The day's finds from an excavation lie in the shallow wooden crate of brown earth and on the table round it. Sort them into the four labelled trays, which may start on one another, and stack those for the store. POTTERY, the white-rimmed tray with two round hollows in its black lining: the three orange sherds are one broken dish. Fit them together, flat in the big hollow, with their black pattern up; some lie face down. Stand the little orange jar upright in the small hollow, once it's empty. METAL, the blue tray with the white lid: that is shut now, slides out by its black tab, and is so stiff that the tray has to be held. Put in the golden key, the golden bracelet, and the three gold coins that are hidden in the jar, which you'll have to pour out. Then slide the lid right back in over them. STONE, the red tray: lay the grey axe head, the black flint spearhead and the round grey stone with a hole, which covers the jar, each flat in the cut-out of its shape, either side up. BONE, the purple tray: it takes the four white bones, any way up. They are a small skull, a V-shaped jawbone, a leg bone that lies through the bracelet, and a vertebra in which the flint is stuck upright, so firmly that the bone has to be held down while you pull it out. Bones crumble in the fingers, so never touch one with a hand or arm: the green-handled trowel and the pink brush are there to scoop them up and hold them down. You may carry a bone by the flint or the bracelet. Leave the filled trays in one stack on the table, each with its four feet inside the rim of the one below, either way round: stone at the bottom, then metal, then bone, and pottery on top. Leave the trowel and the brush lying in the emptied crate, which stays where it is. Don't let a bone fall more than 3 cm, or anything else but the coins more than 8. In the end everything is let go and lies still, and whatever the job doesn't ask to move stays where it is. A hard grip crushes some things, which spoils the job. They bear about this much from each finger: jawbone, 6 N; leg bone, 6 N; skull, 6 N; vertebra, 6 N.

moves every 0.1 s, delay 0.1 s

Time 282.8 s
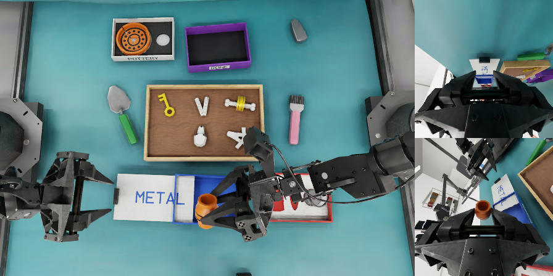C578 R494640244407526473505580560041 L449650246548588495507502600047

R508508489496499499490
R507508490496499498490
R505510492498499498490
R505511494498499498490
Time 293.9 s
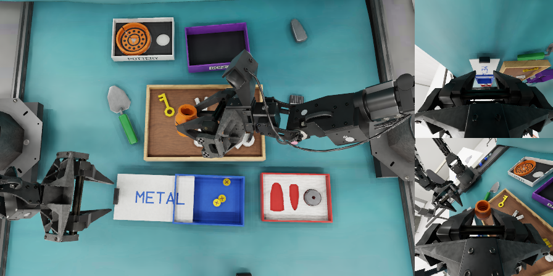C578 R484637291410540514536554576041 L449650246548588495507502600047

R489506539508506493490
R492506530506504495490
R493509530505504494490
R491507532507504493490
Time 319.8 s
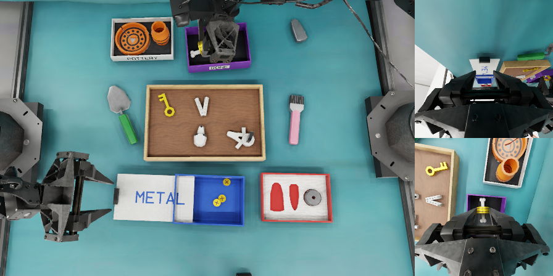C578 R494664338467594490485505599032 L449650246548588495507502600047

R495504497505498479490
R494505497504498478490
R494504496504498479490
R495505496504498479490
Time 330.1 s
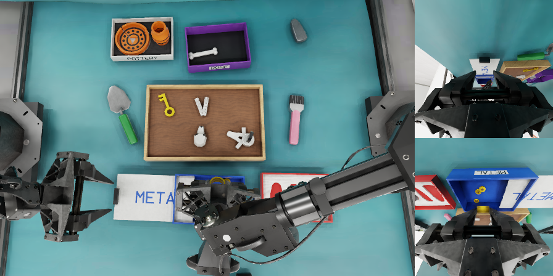C578 R503661258504594535400501509032 L449650246548588495507502600047

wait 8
R500502500
R500505500
R501508500
R500510500
R500509501
R500508500
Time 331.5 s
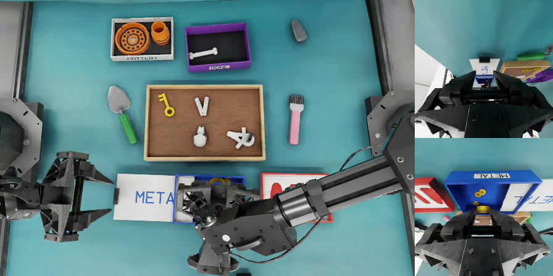C578 R503664258504594535400501508032 L449650246548588495507502600047

R500508500
R501508500
R500506500
R500505500
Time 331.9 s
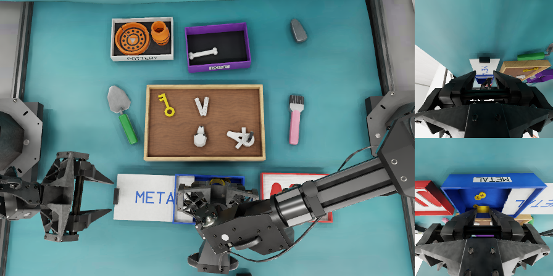C578 R503666258504594535400501508032 L449650246548588495507502600047

R500503500
hold
hold
hold
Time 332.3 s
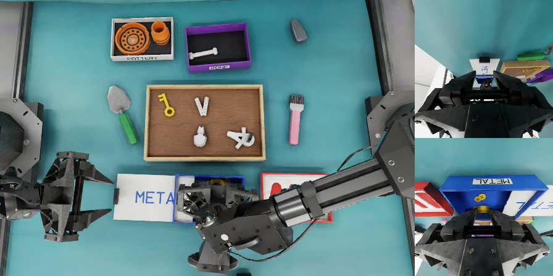C578 R503667258504594535400501508032 L449650246548588495507502600047

R501500501500499500514
R500500500500499500509
R501500500500499500508
hold
hold
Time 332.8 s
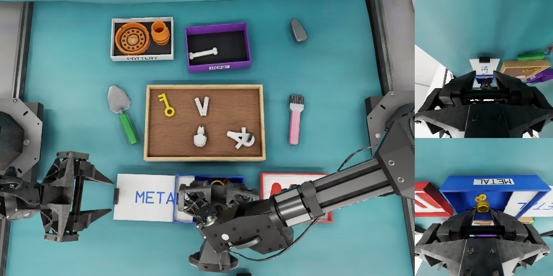C578 R504668258504594535400502508041 L449650246548588495507502600047

R499498500
R498496500
R499495499
R499484500
R499472499
R498467498
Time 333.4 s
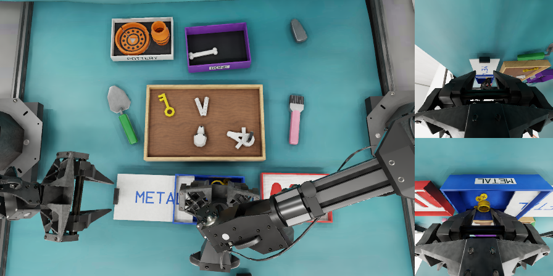C578 R505666259506593536400503508041 L449650246548588495507502600047

R496468498
R495477497
R495484498
R495489497
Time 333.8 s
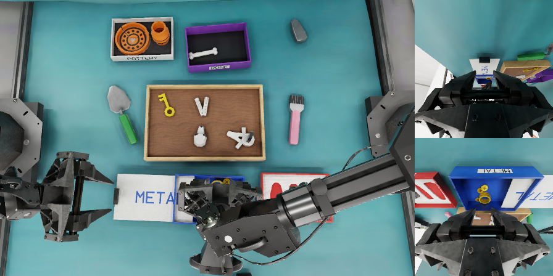C578 R504660259506593536400503508041 L449650246548588495507502600047

R496490497
R495490498
R496491497
R497492498
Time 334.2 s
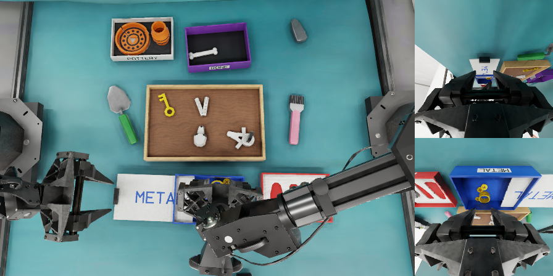C578 R504659259505593536400502508041 L449650246548588495507502600047

R498496499
R498498499
hold
hold
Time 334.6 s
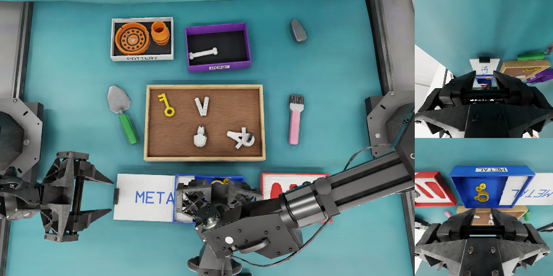C578 R503658258504594535400501507041 L449650246548588495507502600047

hold
hold
R498498506500500499482
R495496510499499499482
R488494522498497499489
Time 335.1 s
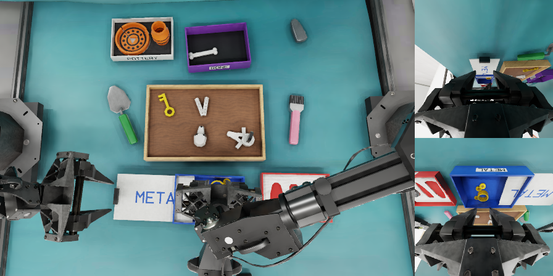C578 R503657258504594535400502506029 L449650246548588495507502600047

R481493534497496499500
R484495530
R483497531498498500500
R481498532498495500500
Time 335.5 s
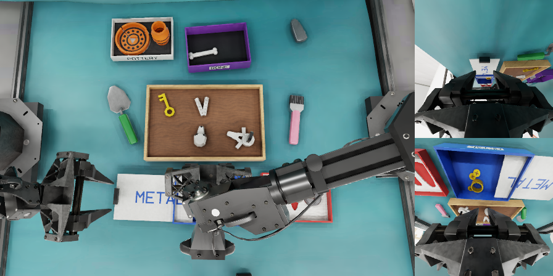C578 R498655266504595532400504501023 L449650246548588495507502600047

R479500535497494500500
R478503542497495499500
R478507543497494499500
R479510541498493498500
